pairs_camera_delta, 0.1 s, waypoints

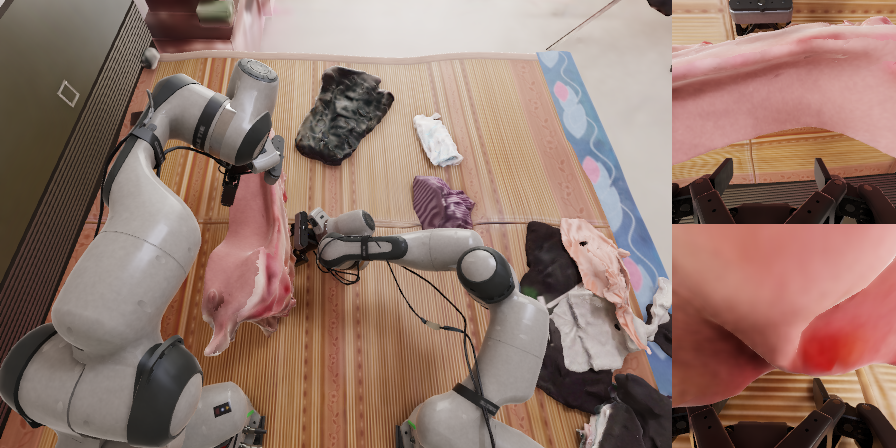R -184 86 1204, -81 28 52, -3 -90 43, 89. L -264 -83 848, -38 50 78, 0 84 -54, 89. Camera 1134, 2 -44 -90

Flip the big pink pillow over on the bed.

R: position x=+3 y=-3 z=-13 rotation rx=-0.9 ry=-1.8 rz=+1.2 | L: position x=+7 y=+4 z=+18 rotation rx=-2.1 ry=+1.2 rz=-1.0 grip=-1
